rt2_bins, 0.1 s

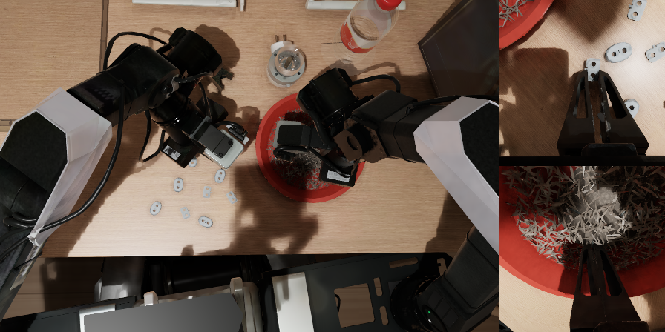R 232 -227 21, 0 0 -100, 95 -32 0, 1. L 258 -50 20, -41 -41 -81, -70 72 -1, 8. Camera 149 -19 850, 10 -9 -99, -14 -99 8

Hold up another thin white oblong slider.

0 128 128 128 128 128 128 255 128 128 127 128 128 128 248
